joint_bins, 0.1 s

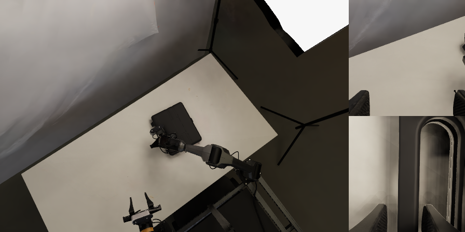R joints 36 142 -116 -10 61 49, 435 -12 31, 22 -3 -97, -14 -99 0, 25. L joints -15 38 -34 1 26 10, 242 237 304, 89 -22 -39, -32 -92 -21, 59. Camera 245 38 1342, 20 -14 -97, -58 -81 0

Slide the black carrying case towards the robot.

131 114 143 120 123 135 64 125 152 107 121 138 145 112
